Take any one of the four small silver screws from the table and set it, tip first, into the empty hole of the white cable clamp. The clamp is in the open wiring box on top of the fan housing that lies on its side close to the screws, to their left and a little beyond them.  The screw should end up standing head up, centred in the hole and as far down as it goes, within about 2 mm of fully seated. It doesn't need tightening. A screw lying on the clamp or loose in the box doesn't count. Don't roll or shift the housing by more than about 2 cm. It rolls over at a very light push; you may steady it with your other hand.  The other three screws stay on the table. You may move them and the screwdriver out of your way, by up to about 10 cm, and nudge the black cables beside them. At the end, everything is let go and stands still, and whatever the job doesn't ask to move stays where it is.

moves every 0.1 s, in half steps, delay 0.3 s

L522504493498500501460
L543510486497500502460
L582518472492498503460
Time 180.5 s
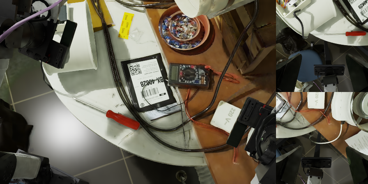C572 R564676283524585547590499456087 L446672336524586545589499455087

L607526466489492505464
L617538466487486506470
L614552473484480508487
L598576486479472512500
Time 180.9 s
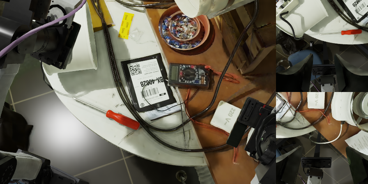C572 R564676283524585547590499456087 L456673332525587542587499450034

L585594494477470513500
L562618507474468515500
L548630514472468516500
L536634522471470514500
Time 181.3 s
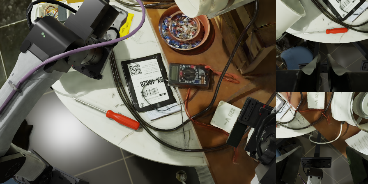C572 R564676283524585547590499456087 L475681327520592533587498451013

L532636522473472513500
L523638523472476512500
L517640522472478509500
L502630525476480507500
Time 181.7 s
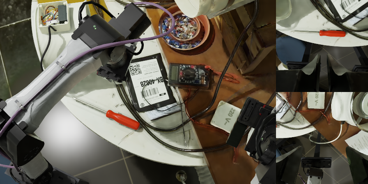C572 R564676283524585547590499456087 L483702328507598519593500462013

L490622525479484504500
L487600520484488501500
L488584518488490500500
L491562511490494499500
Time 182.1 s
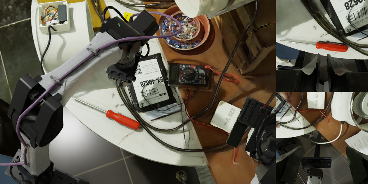C572 R564676283524585547590499456087 L485722332500600508595503470013

L492550506491496501500
L492532498491498501500
L492522491489498502500
L490516488489500502500
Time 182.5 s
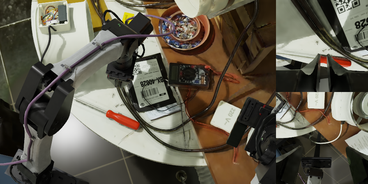C572 R564676283524585547590499456087 L483736337499600504597502475013

L490514485489500502500
L488514486488500503500
L487514484489500505500
L488512486489500505500
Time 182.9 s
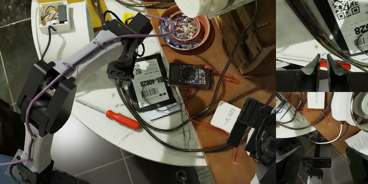C572 R564676283524585547590499456087 L483738338500600505597502476013

L491506487492500503500
L491500487495500503500
L492498488
L494496492
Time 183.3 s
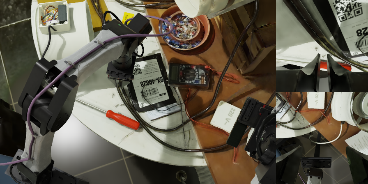C572 R564676283524585547590499456087 L483740338499600502597501476013

L496494493
L497494495
L499496498
L500496500
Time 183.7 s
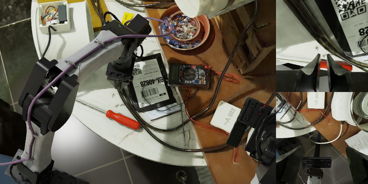C572 R564676283524585547590499456087 L482740337498600500597502476013

L501496502
L501496502
L501496502
L501496502
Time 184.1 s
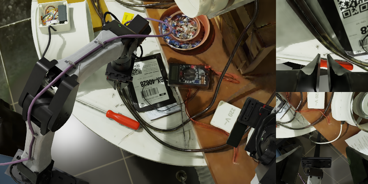C572 R564676283524585547590499456087 L482740336498600499597502476013

L501496502
L501496502
L501496502
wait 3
L492508498497498502500
L481516496493496504500
L481518496493496504500
L478526495490494507500
L478530495490496507500
L481534493488496508500
L483540492487498509500
L486544493487498509500
L487538492488498508500
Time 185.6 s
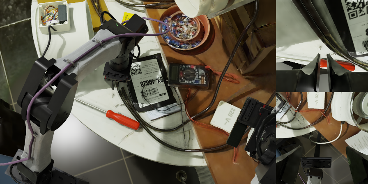C572 R564676283524585547590499456087 L480741336497600498598503478013

L488534493490498507500
L489532495490498507500
L488534493490498507500
L488534493490498507500
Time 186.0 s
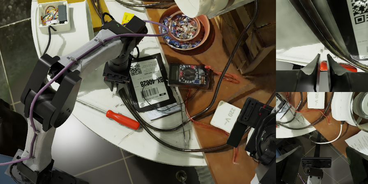C572 R564676283524585547590499456087 L479744336495600495598504479013

L489528495492498506500
L489524495492498506500
L489524495492498506500
L489524495493498504500
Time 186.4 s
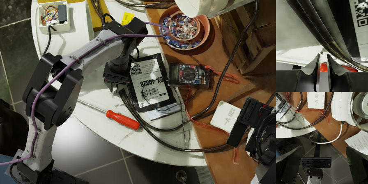C572 R564676283524585547590499456087 L479745336494600494598505479013

L491522497493498504500
L491518497493498504500
L493512497
L499504498
hold
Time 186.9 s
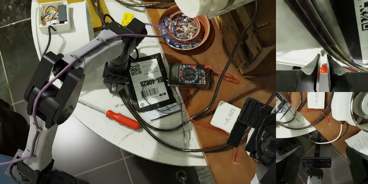C572 R564676283524585547590499456087 L478747335492599492598506479013

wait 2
L500502500
L500502500500502500488
L501502502500502500488
hold
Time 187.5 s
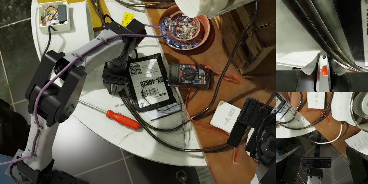C572 R564676283524585547590499456087 L477748335491599490598506479013

hold
hold
hold
hold
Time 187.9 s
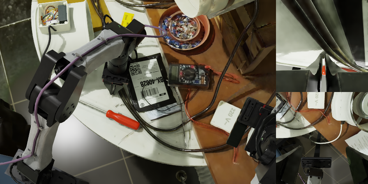C572 R564676283524585547590499456087 L477748335491599489598506479005

hold
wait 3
R476520497504496499460 L508478502507498496496
R453538495509494499460 L517454501511496495496
R410566495518490498460 L526410502522494490496
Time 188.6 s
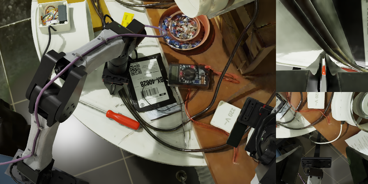C572 R564676283524585547590499456087 L477748335491599489598506479005

R381570504531486492460 L532364508535490484496
R367572520539484491460 L530320513549484480496
R374568535544490490477 L523300521559480480496
R383562555544494490500 L503306527564476484496
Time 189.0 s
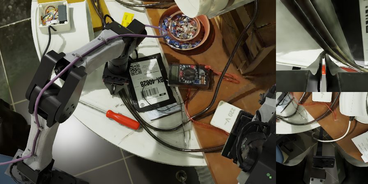C572 R554687280518586547592502461032 L478746335492599491598506479005

R384560567545498492500 L487320528566472488496
R386552578546502494500 L470330531568468491496
R385546583548506497500 L464328536572468493496
R387534594552506499500 L447328547575468494496
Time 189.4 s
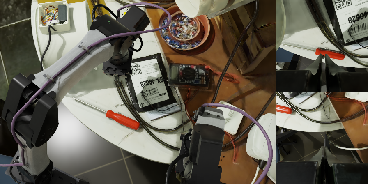C572 R528703280510579560598503479000 L482720337502598518599500485005

R385532602552506502500 L433332554575470494496
R385528609550504503500 L405350560568472494496
R383522613551502505500 L389364568562476495496
R385512616552498506500 L373380579556482494496
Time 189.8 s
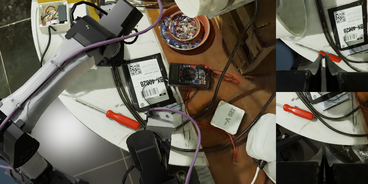C572 R506716288506570571599502490000 L477699341500589546600502496005

R386506618552496506500 L371394580553488496496
R391500618550494507500 L384410574548496497496
R393496618549490506500 L398424567544502497496
R397482620552486506500 L429446563536506496496
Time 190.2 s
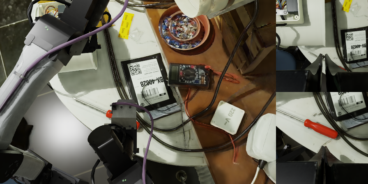C572 R487726301502559581600502496000 L460685348493578563600502509005

R396466629555484507500 L451462564533508495496
R401456630552486509500 L475468553529510493496
R408454625546486508500 L486472548526510492496
R426454609536490507500 L498466537526508492496
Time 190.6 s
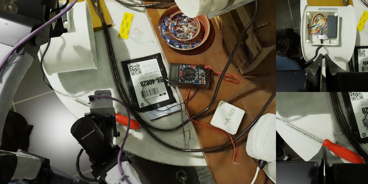C572 R473736315496548588600500504000 L441681357488571569599503514005

R440460595526494507500 L505464530524506493496
R458466571519496507500 L508468523523504495496
R474474558513498506500 L507468522520502494496
R489482538509498503500 L506468520520502494496
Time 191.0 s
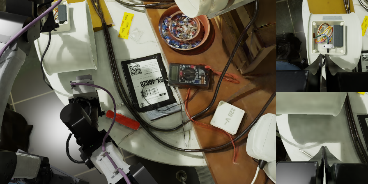C572 R461736331490534593599500511000 L437682361490569571599502511005

R492484527508500502500 L505466518520502494496
R492484520508500502500 L504468517520500494496
R490482518508500502500 L502470513517500496496
R490482518508500502500 L500470507515500497496
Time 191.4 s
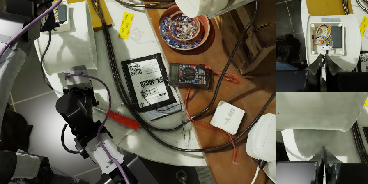C572 R457734337489531594599501512000 L438681361492568572599502510005

R492482517509500503500 L499472503512498497496
R494484516507500503500 L498482501508498497496
R497490509 L500494500
R500494507 L500504500
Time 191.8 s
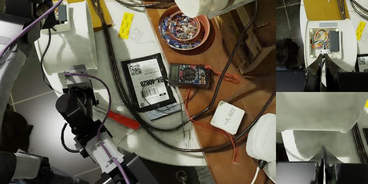C572 R457734338488530595599501512000 L438679363493564576600500509005

R502498503 L500508500
L500508500
L500506500
L500506500
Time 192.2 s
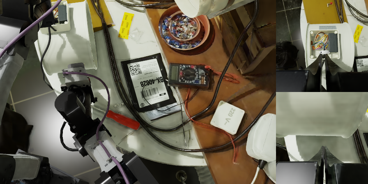C572 R456732340488528595599502512000 L438677363493562579600499510005

L500506500
L500506500
L500506500
L500506500
L500506500
L500506500
L500506500
L500506500
L500506500
L500504500
hold
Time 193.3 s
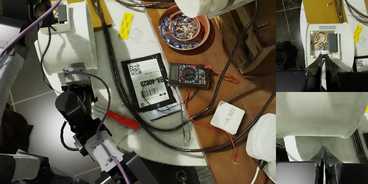C572 R456732340488527595599502512000 L438677363493562578599498510005

hold
hold
hold
R499502506 L497510502497500502496
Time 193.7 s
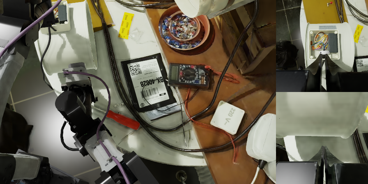C572 R456732340488527595599502512000 L438678363493562578599498510005

R497502514 L493520507494498502496
R496500519 L492530510491498504496
R497500517 L489532509489498502496
R497502509 L490526507492498503496
R498506504 L492522503492498503496
R497508502 L496520501494500502496
R498508501 L496524501492500503496
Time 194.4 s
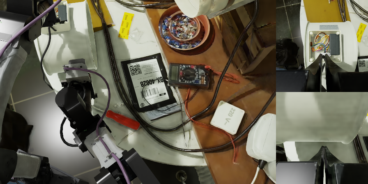C572 R456731343489526596599503511000 L438682365492565575599500511005

R498508501 L494520499492500503496
R500508500 L494522499492500503496
R500508500 L495524496492500503496
R500508500 L495518496494500502496
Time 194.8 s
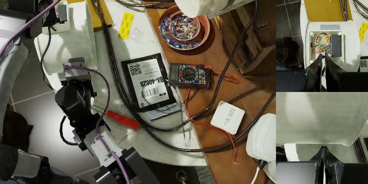C572 R456731344488526596599503511000 L438684366491567574599500511005

R500508500 L495516496
R501508497 L495512496
R501508497 L495510496
R501506497 L495510496
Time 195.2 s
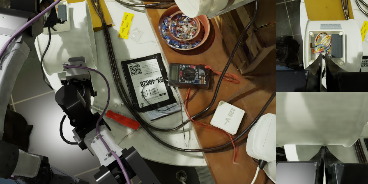C572 R456731344488526596599503511000 L437686366491568573599501511005

L495508496
L498508497
L501506497
L501504497
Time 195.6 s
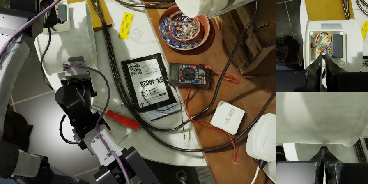C572 R456732344488528595599502512000 L437686366491569572599501512005

L501504497
hold
hold
hold
